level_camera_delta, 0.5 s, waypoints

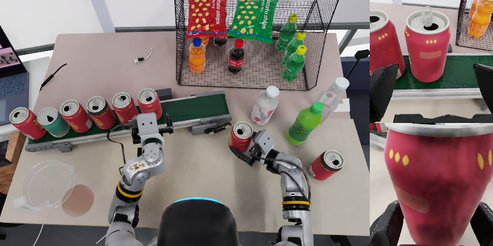R 135 770 347, -75 24 61, 63 2 77, 66. L -124 681 383, -10 32 94, 99 -2 11, 81. Camera 853, -4 88 47, 100 4 0

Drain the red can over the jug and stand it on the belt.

R395480464502458499484 L524496437507573500501
